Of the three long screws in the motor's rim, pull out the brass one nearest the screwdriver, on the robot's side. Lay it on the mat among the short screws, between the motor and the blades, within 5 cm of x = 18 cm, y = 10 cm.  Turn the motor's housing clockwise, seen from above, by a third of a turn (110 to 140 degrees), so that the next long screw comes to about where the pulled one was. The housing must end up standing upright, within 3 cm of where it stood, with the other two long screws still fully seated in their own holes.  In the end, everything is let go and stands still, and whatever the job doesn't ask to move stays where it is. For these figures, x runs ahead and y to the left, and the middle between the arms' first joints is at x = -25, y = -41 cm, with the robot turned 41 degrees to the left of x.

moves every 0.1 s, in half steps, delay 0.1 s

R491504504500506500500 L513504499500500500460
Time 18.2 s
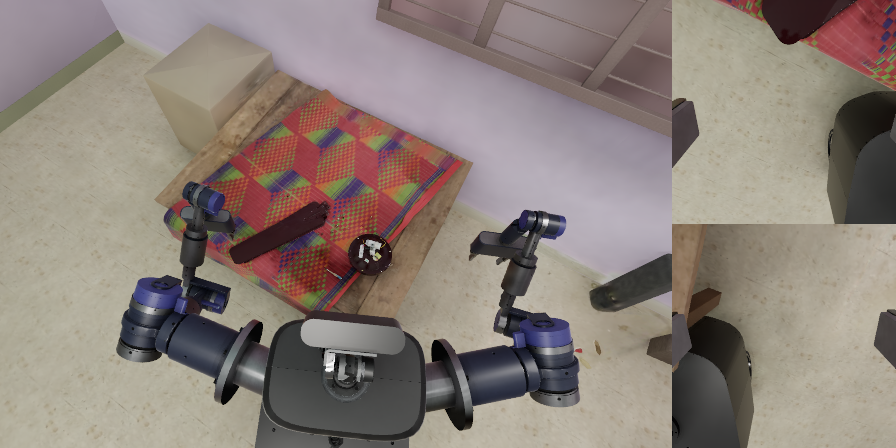C563 R638805375500600502599500487090e638792317 L399806394498600502600502491090e390793337

R481506510500510500500 L527510499502502499460
R456514518500524500500 L557520496502506499460
R438522526502536500500 L582528494505508497467
R414532532502548500500 L605534491505508497481
R400538539500560502500 L620540489505508497494
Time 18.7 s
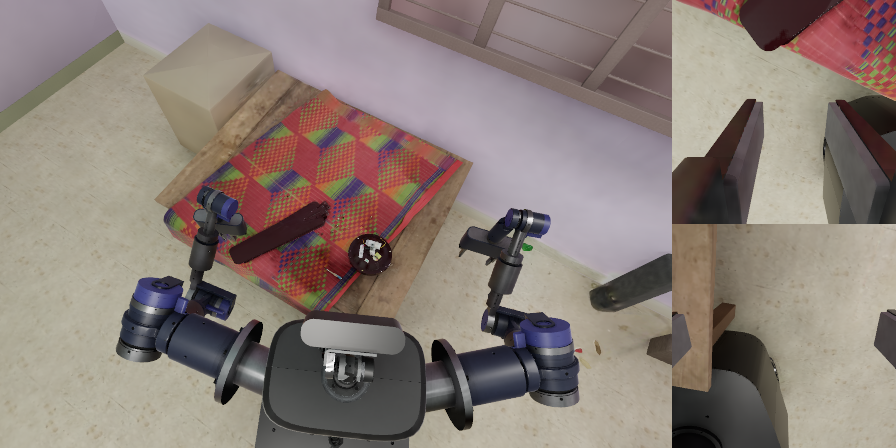C563 R626811379501600502590500457090e625793317 L414810394499600506599502488025e397795334

R388540542500562502500 L626542490507510496500
R386540544500562502500 L625542488507510496500
R386540544501564502500e389486497 L625542488507510498500
R386540544502564500500e398480495 L625540488505510497500
R386542542500564500500 L625540488505510497500
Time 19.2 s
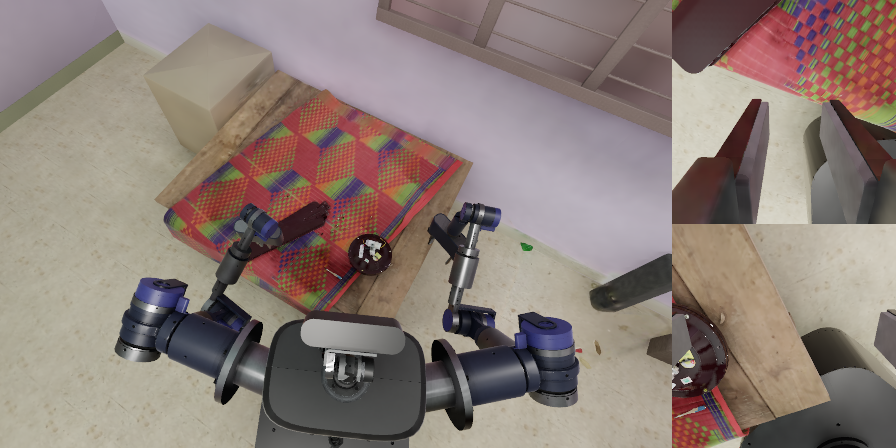C563 R597822390501600501546500411090e596790318 L446822392501599512598501481023e410798326

R386540544500564502500 L626540490507510498500
R388538542501562502500 L626540490507510496500
R390538543501560502500e450470512 L625540488505510495500e526494502
R406532536500550502500e477478519 L625540488505510497500e521490514
R428524531500540500500 L624540490507510498500
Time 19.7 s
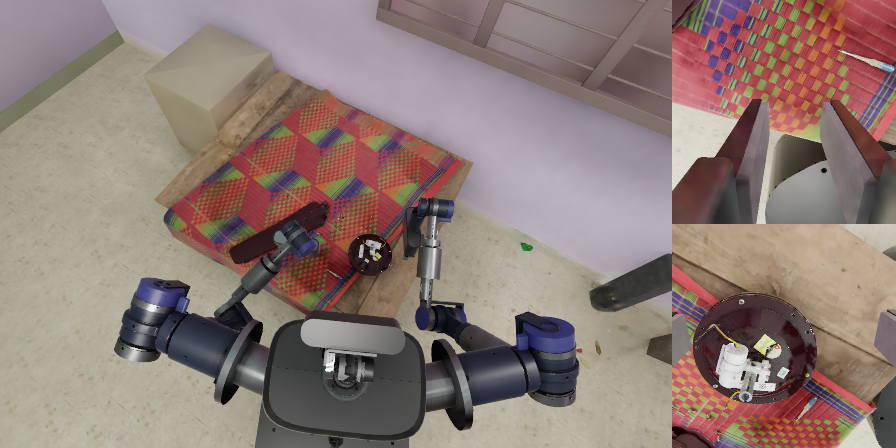C563 R570833400501600499489499401090e578783318 L479833390504598517596501473023e422796323

R451514523502526500500 L624538492507510498500
R467508515502514500500e509498513 L627538488507510496500e540482520
R485502509502506500500e527508515 L627536488507510496500e537478532
R500500506 L624538490507510498500
R503498505 L624536492505510497500
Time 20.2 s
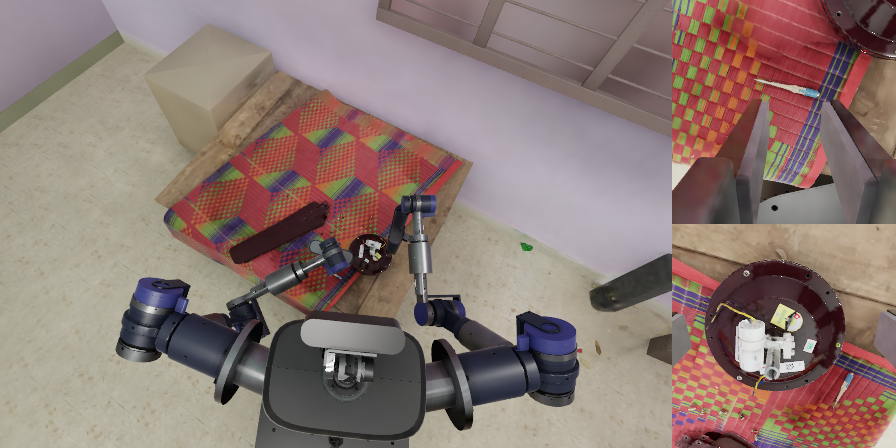C563 R562836403500600500474500403090e578782321 L510844389507597523594501466023e433791328

R499498504 L629536489505510497500e563462530
R499498504e528508511 L614530489505508497500e553460536
R499498504e533510515 L597524493505510497500
R505500503 L569516495505506497500
L547508493
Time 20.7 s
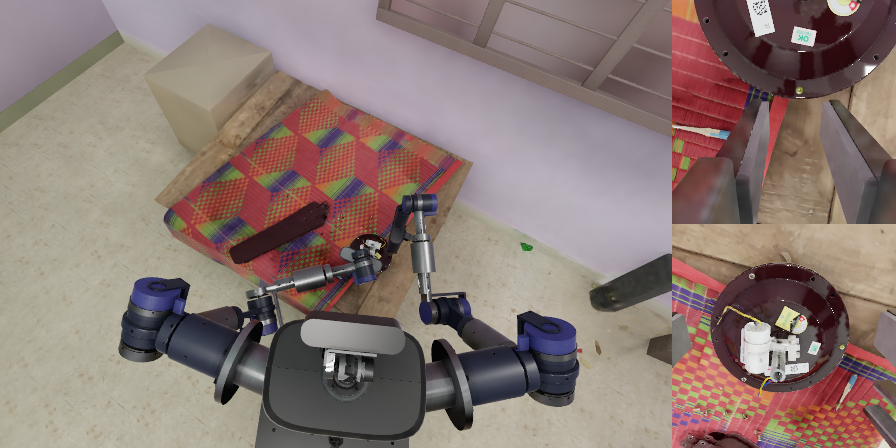C563 R563836403500600500474501403090e582783323 L536853387510596527592501460023e446783333

L522502493e504484524
Re520504509 L510498494e494492525
Re518504509
L505500497
L505500495
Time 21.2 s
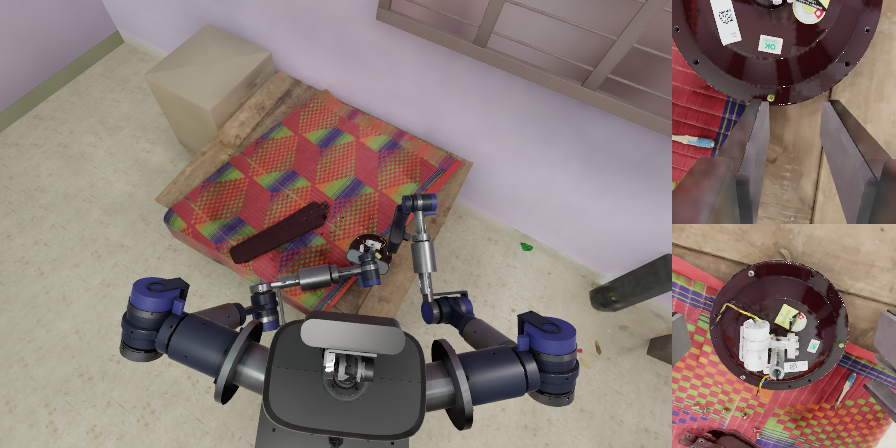C563 R562836403500600501475501403090e583784323 L539853387511596527591501460023e448781335

L503500497
hold
hold
hold
hold
